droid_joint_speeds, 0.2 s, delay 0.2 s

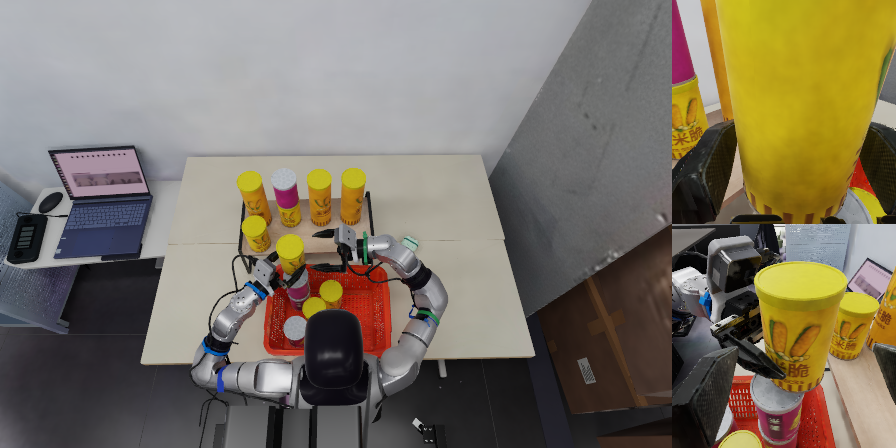R joints -85 -51 30 -2 78 48 38, 288 45 325, 6 97 -21, 100 -6 0, 80. L joints -16 66 19 -39 -85 36 -6, 295 106 272, 72 -69 -2, -69 -72 0, 67. Camera -129 11 1174, 50 -2 -86, -3 -100 1

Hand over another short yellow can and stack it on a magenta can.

[-0.19, 0.48, 0.16, 0.17, -0.05, -0.03, -0.34, 0.02, 0.00, 0.00, 0.00, 0.00, 0.00, 0.00, 0.00, 0.34]
